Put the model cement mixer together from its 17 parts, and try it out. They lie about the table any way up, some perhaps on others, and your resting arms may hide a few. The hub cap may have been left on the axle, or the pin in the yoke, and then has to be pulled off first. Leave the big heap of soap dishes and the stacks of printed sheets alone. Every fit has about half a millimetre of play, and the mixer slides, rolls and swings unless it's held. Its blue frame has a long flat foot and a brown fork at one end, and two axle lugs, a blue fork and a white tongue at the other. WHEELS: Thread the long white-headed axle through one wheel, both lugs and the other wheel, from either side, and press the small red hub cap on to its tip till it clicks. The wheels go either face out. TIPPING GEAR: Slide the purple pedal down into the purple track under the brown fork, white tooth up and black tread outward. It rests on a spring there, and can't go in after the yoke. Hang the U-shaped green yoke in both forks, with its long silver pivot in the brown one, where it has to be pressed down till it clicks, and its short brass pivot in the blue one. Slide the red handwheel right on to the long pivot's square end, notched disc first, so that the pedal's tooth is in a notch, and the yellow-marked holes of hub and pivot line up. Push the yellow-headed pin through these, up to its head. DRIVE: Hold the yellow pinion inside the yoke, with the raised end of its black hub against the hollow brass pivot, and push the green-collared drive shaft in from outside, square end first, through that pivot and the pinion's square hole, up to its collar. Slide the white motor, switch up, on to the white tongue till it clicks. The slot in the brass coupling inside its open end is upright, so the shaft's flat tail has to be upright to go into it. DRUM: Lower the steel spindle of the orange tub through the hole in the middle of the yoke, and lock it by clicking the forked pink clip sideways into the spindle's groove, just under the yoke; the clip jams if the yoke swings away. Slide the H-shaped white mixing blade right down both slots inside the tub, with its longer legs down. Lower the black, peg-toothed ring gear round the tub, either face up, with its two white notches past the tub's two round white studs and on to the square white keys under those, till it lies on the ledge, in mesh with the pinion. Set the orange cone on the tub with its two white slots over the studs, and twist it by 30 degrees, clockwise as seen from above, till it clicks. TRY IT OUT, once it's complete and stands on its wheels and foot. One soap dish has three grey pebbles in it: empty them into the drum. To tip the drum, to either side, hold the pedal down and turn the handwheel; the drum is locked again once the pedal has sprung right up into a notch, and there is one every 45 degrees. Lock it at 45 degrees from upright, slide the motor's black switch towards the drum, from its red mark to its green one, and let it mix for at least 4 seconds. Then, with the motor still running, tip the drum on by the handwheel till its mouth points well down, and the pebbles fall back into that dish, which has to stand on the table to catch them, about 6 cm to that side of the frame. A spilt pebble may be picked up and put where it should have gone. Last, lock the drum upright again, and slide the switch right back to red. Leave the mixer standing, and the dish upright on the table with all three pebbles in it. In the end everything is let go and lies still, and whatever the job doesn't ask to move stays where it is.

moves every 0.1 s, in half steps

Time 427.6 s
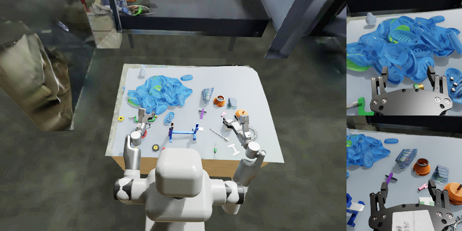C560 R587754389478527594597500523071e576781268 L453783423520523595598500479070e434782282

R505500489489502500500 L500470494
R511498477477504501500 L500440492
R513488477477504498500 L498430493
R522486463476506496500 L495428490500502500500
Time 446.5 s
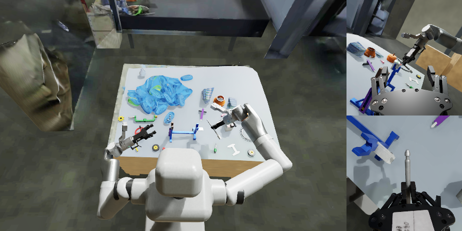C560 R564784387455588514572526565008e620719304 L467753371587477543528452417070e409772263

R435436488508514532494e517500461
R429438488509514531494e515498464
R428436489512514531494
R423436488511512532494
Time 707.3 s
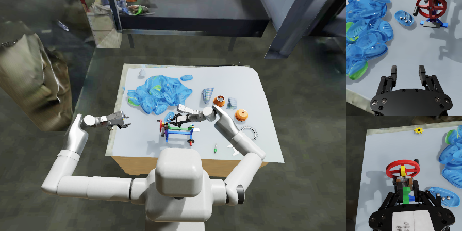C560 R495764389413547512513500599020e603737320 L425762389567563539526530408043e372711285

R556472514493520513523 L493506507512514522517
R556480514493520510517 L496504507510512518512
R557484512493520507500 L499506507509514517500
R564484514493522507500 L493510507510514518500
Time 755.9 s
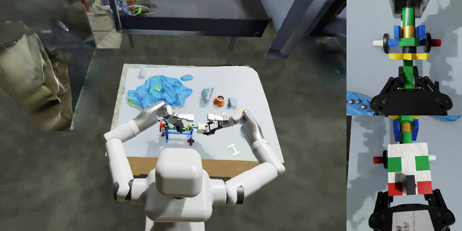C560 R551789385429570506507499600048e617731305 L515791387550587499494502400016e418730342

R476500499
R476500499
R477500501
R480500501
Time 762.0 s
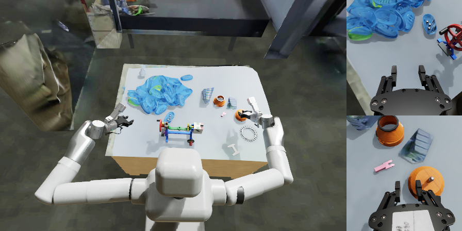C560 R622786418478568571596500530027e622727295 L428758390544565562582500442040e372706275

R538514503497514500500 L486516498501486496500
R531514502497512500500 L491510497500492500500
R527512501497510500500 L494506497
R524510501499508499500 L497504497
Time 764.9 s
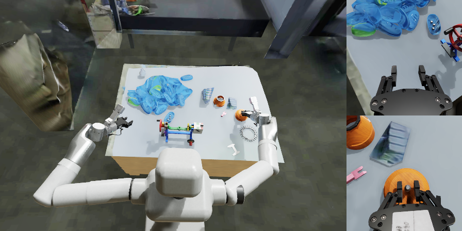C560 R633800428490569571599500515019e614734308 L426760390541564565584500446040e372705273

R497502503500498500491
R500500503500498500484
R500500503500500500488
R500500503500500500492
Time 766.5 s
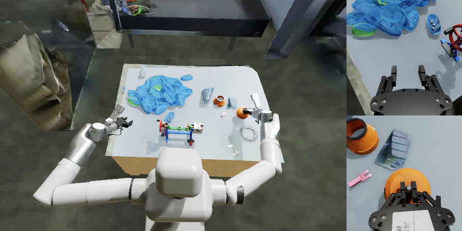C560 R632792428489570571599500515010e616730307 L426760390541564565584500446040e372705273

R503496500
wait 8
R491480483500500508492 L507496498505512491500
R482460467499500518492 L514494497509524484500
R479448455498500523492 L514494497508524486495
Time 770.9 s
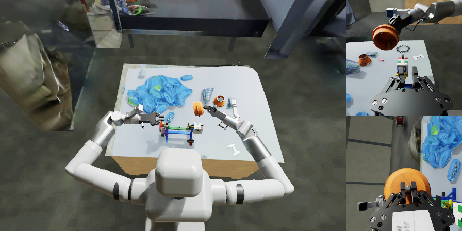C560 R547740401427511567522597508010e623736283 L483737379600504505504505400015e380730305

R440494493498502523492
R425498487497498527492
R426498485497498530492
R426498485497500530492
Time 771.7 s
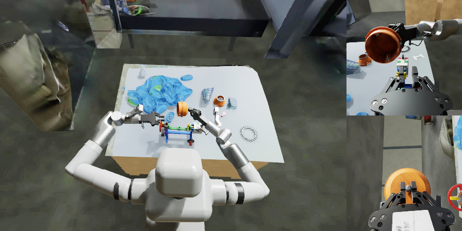C560 R521739397427486567487599505010e606761283 L483737379600504505504505400015e380730305

R463506487498500517492
R468506487498500514492e449548485
R473508488498500511492e441550480
R476504488498500514492
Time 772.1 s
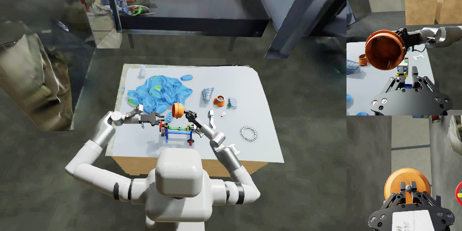C560 R515740394429481568478597505010e598769281 L483737379600504505504505400015e380730305

R483504492498500511492
R484504493499500510492
R484506493499500507492e461526486
R484508493497500506492e457528484
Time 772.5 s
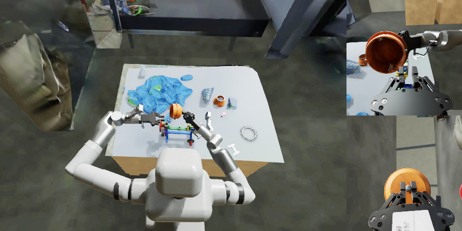C560 R512741393430477568473596504010e593773279 L483737379600504505504505400015e380730305

R489504495497500509492
R489502495499500507492
R491504495
R494506497e484508493
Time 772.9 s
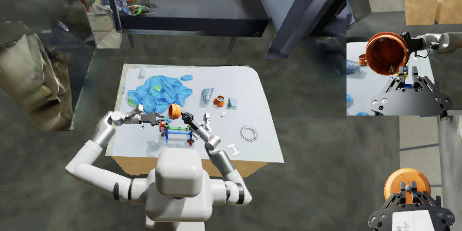C560 R510741392431475568470595504010e589775277 L483737379600504505504505400015e380730305

Re487508496
hold
hold
hold
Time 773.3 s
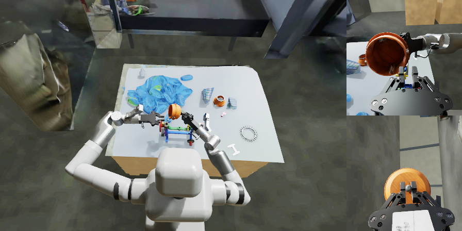C560 R510741392431475568469595504010e588776277 L483737379600504505504505400015e380730305

hold
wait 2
R500498500 L497502506486496500506
R500498503 L496502510472492498506
R501496501 L491506519467490497500
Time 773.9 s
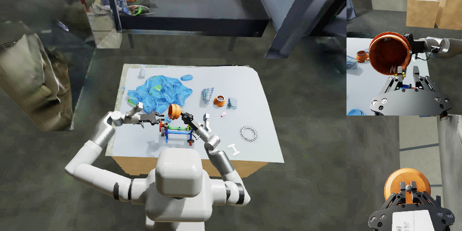C560 R510741392431475568469595503010e588776277 L483737381600504507508492401019e380730305

R500496500e480510495 L487512523467490500500
Re476512494 L485516530467488500500
L485512533466488498500
L487514534466490498500
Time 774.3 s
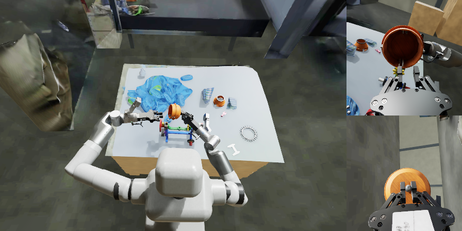C560 R510741392431475568469595503010e585777276 L480739387599505514515469406020e380730306

L491512533472492498500
L494510524482494499500
Re480510495 L496508519482494499500
Re476510494 L499508518480494498500
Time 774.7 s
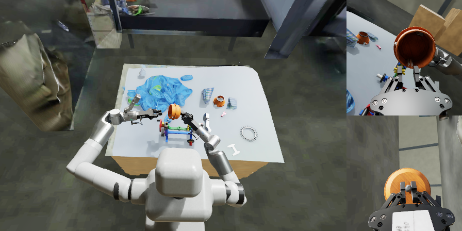C560 R510741392431475568470595504010e583778276 L478740392598507518519455413020e381730307

L502508516482494499500
L500506511486496500500
L503504508484496499500
L507506510480494498500
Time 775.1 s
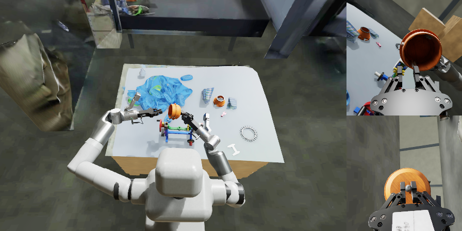C560 R510741392431475568469595504010e582779275 L479741394598508521521445420020e382731308

Re481508496 L510506510479494499500
Re479508496 L509504505486496500500
L504500501
hold
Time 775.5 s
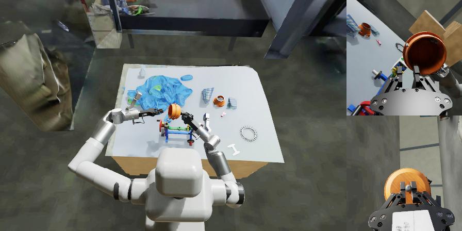C560 R510741392431475568469595504010e579780275 L480742395597510522523438425020e383731309

hold
hold
L523502505
L540504510
L540502505
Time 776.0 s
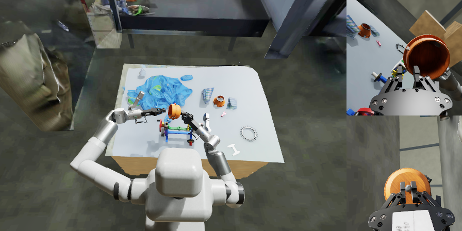C560 R510741392431475568469595504010e579780275 L485742397597510522524438425020e384732311

L531502505
L530504506
L528504505
L521504504
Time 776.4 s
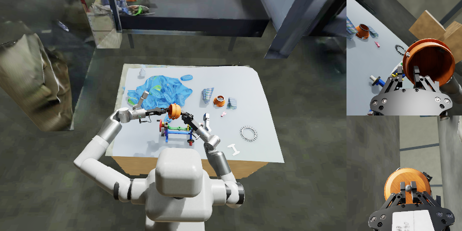C560 R510741392431475568469595504010e579780275 L490743398597510522523438425020e386734314

L516502504
L513502504
L513502504
L513504504
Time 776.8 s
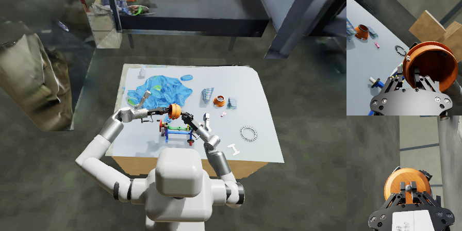C560 R510741392431475568469595504010e579780275 L493743398597510522523438425020e388735316

L510504501500500500495
L507502501500500500495
L504502501500500500495
L506502500500500500495
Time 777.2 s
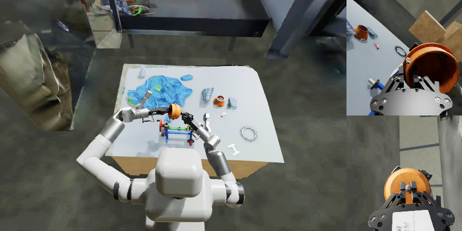C560 R510741392431475568469595504010e579780275 L494743398597510522523438425015e388735316

L503504500500500500495
L503502500500500500495
L500502500499500501495
L500502500499500501495
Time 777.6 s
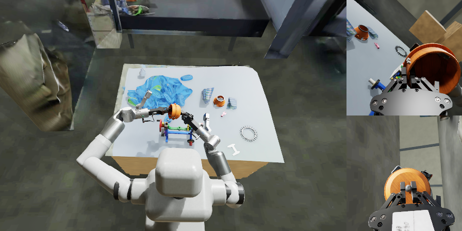C560 R510741392431475568469595504010e579780275 L494743399597510522524438425006e388735316

L500502500500500500495
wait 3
L501502499499500499508
hold
hold
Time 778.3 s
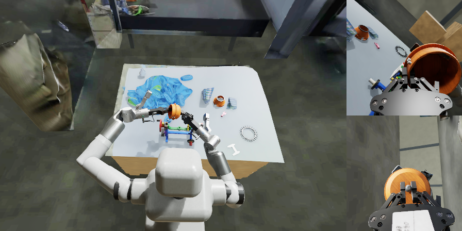C560 R510741392431475568469595504010e579780275 L494743399597510523524438425004e388735316

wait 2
R503500500500500500514
R504502498500500500510
R503502497500500500508
hold
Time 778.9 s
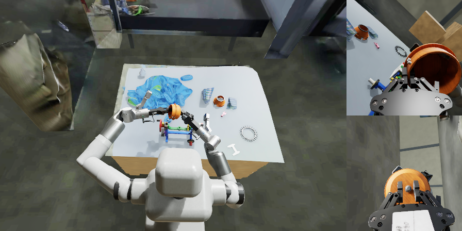C560 R510741392431475568469595503019e580779274 L494743399597510522524438425004e388735316

hold
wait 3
R518506481
R536512465
R556518464501504493500 L500500500503504511500
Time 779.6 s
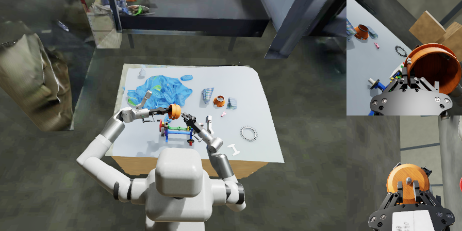C560 R515742388431475568469595504019e582778269 L494744398597511522524438425004e389735317

R564516470502504489500 L503502500506508522500
R557510477502504489500e517488461 L502496504508508521500
R562508490504506484522e515488473 L503498503506508520500
R569502497507508481522 L504504501506508522500
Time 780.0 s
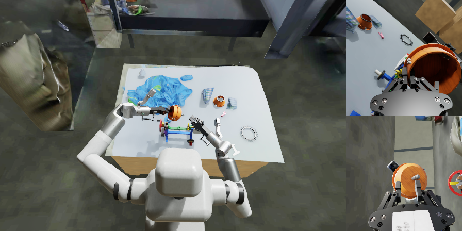C560 R527744384431479569479597508031e588775262 L495745398595526517529445421004e390731320

R576502501508508477515 L506502503506508522500
R575504499506506476500 L509502503506510522500
R576506501508504474500 L510504501508510524500
R571506501506504476500 L510504501506508522500
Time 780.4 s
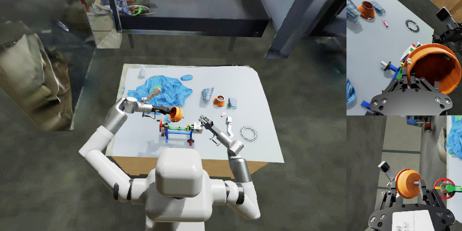C560 R541744383430487571495599514040e596770260 L496747398590541512532454417004e393727325

R572508502505504474500 L511506502506510522500
R574510501506502473500 L513510501506510525500
R567508502506502476500e521484501 L513506501506508522500
R565510504506500476500 L513508501506510522500
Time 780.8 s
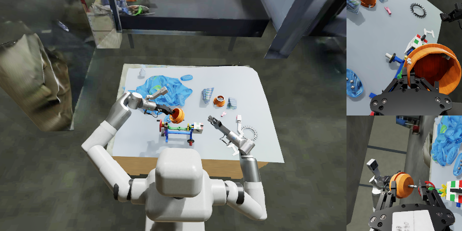C560 R554746383429496570513597518040e602765259 L499750398583556508533462414004e397723331

R571512504506498473500 L514514502508512527500
R560508504505498477500 L514510502506508520500
R557512504504496476500e541458506 L514510502506508522500
R564520502505494472500e551446507 L511518502506510528500e532452527
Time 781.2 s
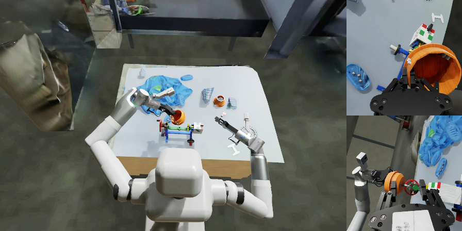C560 R566748383427506568529593523040e608759261 L501753398572569505533472410004e402718336

R552518503502498477500 L514508500506510520500e525456521
R551524501501496479500 L509510503506508522500
R554532498501490473500e541444509 L510518504506510528500
R551520504501496479500e544434506 L513512501506508520500
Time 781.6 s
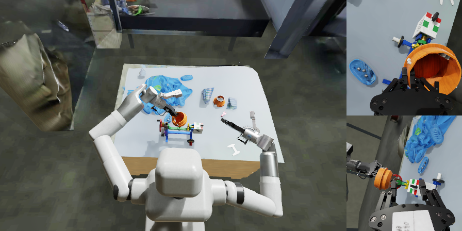C560 R576752383426517565543586527040e615751263 L504756397561580503531480407004e408710340

R541526500499496480500 L509510503506506517500
R534534496498494482500 L503514503506506520500e527456512
R534528499498494484500e529446508 L508510500505508518500e532450513
R525518499500496489500e527442506 L502506507505506515500
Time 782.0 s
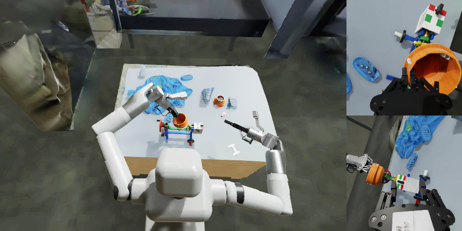C560 R582757383426525562551581529040e621742264 L505759397551586503528487405004e414703343

R518520498497498492500 L500502506503502508500
R507514498 L503508503503504514500
R503504500 L503514503505508521500
Re508478500 L507512501505510521500e543456507
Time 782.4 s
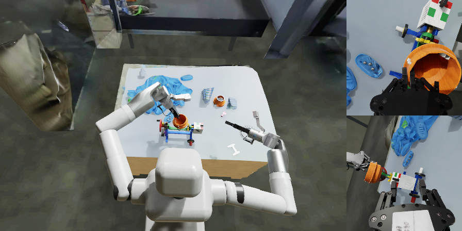C560 R584758382426527561553580529040e622737264 L506762397541591503525491404004e419699344

Re510474501 L503506503505504513500e528460502
R501506499 L497506506508504515500
R500506500 L496510504506506520500
L501510501505508521500
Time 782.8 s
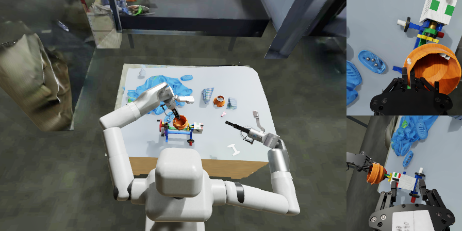C560 R584759382426528561553580528040e624734264 L506764397530595504522497402004e425693345

L500506506505506515500
Re504488501 L499502504503502508500e520478499
Re504488501 L499498504e508484497
L497496506
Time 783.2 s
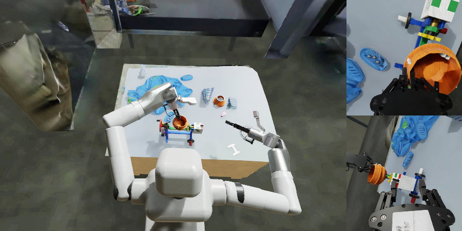C560 R584759383426527561553580529040e624733264 L506765397525597505520500402004e429690345

L499498504
L499498504
L497498503
L497498503
L499498504
L499498504
L499498504
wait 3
L494498503503500497500
L492496503504502496500
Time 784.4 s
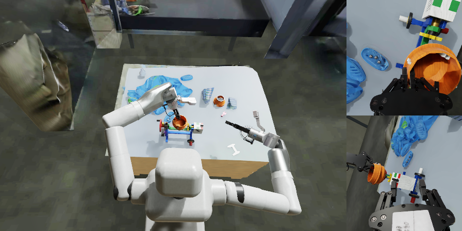C560 R584759383426528561553580528040e624733264 L506764398526596506520501402004e429690345

L494496500
hold
hold
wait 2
L499504501501498501500
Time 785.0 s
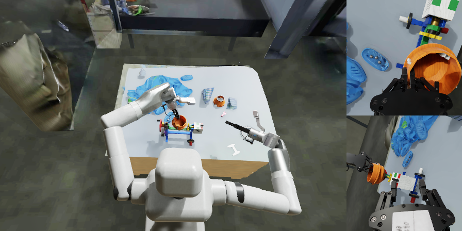C560 R584759383426528561553580528040e624733264 L505764398527596507520502402004e427690345

L500510500
L500514497
L500516497
L499516499e504490498
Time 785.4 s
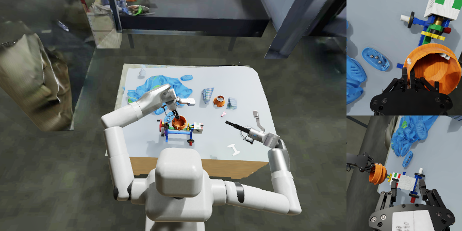C560 R584759383426528561553580528040e624733264 L505767398527596507520502402004e427691345

L501518499e507488498
L496510502
L500510500
L500512500
